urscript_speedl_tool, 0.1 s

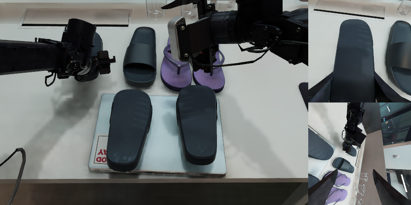R 37 394 493, -81 40 44, -17 -86 48, 86. L -187 618 610, -8 75 66, 99 -2 14, 70. Camera 674, 1 79 62, 100 -1 0

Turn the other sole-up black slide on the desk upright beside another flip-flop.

speedl(in_tool([0.000, 0.000, 0.000, -0.21, 0.10, -0.58]), a=5) # right
rq_move(1) # right
speedl(in_tool([0.052, 0.006, -0.110, -0.15, -0.22, -0.14]), a=5) # left
rq_move(168) # left
